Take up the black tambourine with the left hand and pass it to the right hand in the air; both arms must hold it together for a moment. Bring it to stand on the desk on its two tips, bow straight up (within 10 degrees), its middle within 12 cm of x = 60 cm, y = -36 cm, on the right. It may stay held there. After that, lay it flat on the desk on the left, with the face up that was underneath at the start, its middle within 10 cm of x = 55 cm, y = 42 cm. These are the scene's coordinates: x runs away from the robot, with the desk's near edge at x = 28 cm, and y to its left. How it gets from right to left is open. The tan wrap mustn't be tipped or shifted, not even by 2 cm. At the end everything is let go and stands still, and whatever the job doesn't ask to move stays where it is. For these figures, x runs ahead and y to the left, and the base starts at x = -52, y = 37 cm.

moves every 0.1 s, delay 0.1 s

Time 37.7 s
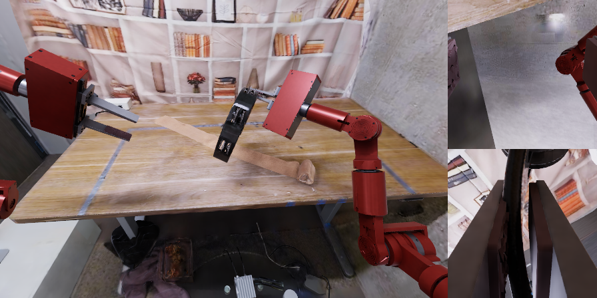C539 R528562400441508580456580459006e586609300 L449561342584553509554416490056e368577306 E500539

R591514552496526492495e513489509
R600514547496527492495e514489509
R604512538496527492495e513489508
R605511529495526492495e513488508
R597509518495524493495e513489507
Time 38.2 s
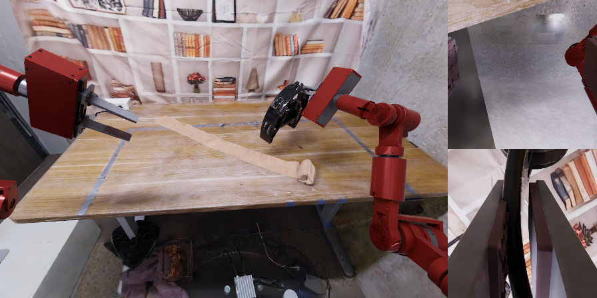C539 R581570423488521597452585476006e592605304 L449561342584553509554416490056e368577306 E500539

R589508510495522494495e511490506
R572506504496517495495e509492504
R553504500497512496495e507494503
R532502499498507498495e504497502
R511500500e502498501
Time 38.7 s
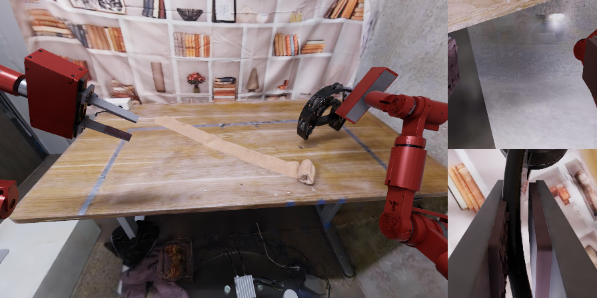C539 R615573426517527595453587484006e597601306 L449561342584553509554416490056e367577306 E500539

R502499500
hold
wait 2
R500508500
R500517501
R500523501499500499495
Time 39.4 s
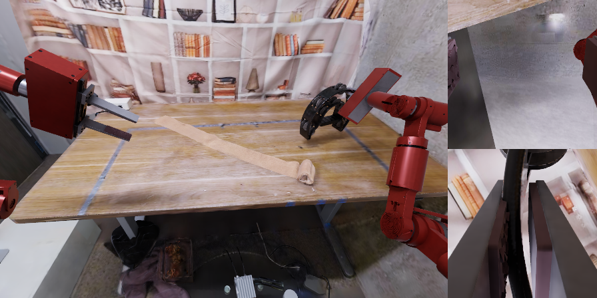C539 R616576426518527595453587484006e597602305 L449561342584553509554416490056e367577306 E500539

R500521500
R500518500
R500514501
R500509501500500499495
R501506500
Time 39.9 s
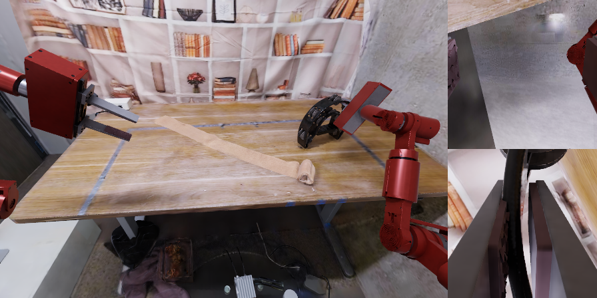C539 R615585427518527594454587483006e597607302 L449561342584553509554416490056e367577306 E500539

R501507500
R500507500
R500506500
R500506500
R500506500
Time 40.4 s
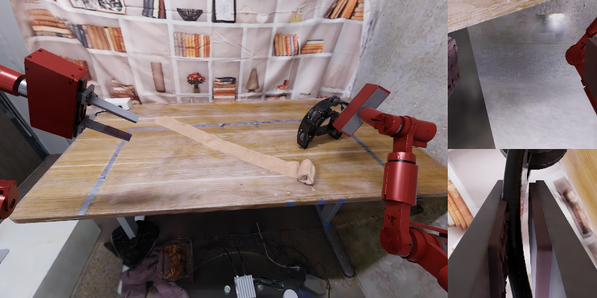C539 R615585427518525595454588485006e597608301 L449561342584553509554416490056e368577306 E500539

R500505500
R500505500
R500504500
R500504500
R500504500
